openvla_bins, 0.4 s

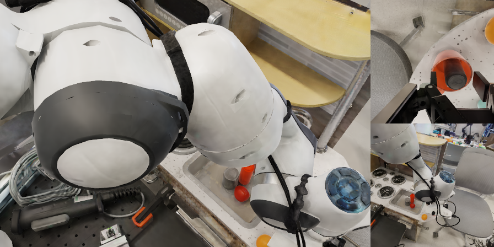R 271 259 799, 8 49 87, -80 -48 35, 52. Camera 856, 0 -58 -82

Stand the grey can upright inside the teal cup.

128 128 128 129 127 129 1
